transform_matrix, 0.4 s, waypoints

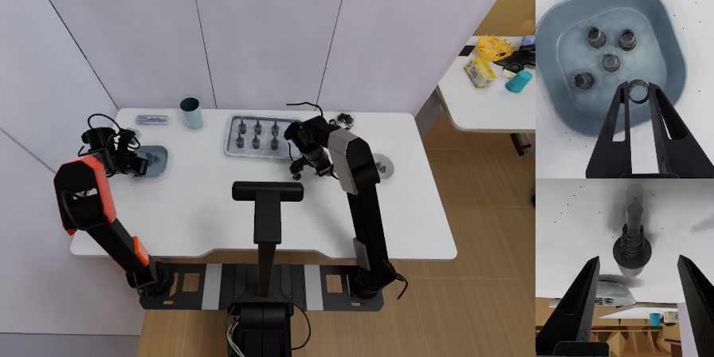R 362 -226 32, 16 -47 -87, 95 31 0, 58. L 348 390 72, 56 -18 -81, -31 -95 -1, 15. Camera -163 -8 873, 49 -1 -87, 1 -100 2
right matrix: -0.266 0.951 0.158 0.362 0.824 0.310 -0.474 -0.226 -0.500 0.005 -0.866 0.032; gripper: 0.058
left matrix: 0.767 -0.311 0.561 0.348 -0.255 -0.950 -0.178 0.390 0.589 -0.007 -0.808 0.072; gripper: 0.015

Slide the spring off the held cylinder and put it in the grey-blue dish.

right matrix: -0.271 0.949 0.162 0.366 0.822 0.315 -0.474 -0.251 -0.501 0.005 -0.865 0.014; gripper: 0.035
left matrix: 0.769 -0.318 0.555 0.359 -0.260 -0.948 -0.183 0.383 0.584 -0.004 -0.812 0.035; gripper: 0.002
